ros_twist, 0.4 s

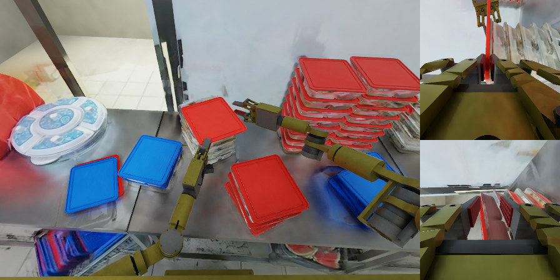R 759 -126 228, 63 75 -21, -14 -15 -98, 35. L 540 5 238, 96 -27 0, 0 -1 -100, 8. Base. Head 0 49. Camera 64 0 810, 65 -1 -76, -1 -100 0

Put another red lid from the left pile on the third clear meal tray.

right_twist: {linear: {x: 0.000, y: 0.000, z: 0.000}, angular: {x: 0.00, y: 0.00, z: 0.00}}
right_gripper: {position: 0.036}
left_twist: {linear: {x: -0.003, y: -0.020, z: -0.020}, angular: {x: 0.01, y: 0.02, z: -0.02}}
left_gripper: {position: 0.026}
cmd_vel: {linear: {x: 0.000, y: 0.000}, angular: {z: 0.000}}
head: {pan: 0.00, tilt: 0.00}
